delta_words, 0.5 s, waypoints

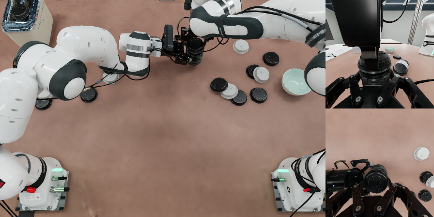R 137 879 650, 0 100 -1, 100 0 2, 76. L 145 932 649, 97 22 1, 1 0 -100, 84. Camera 1034, -1 93 36, 100 1 0

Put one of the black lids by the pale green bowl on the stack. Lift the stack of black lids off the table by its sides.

R right 2 down 16 tipaway 0 close 40 L right 0 close 11
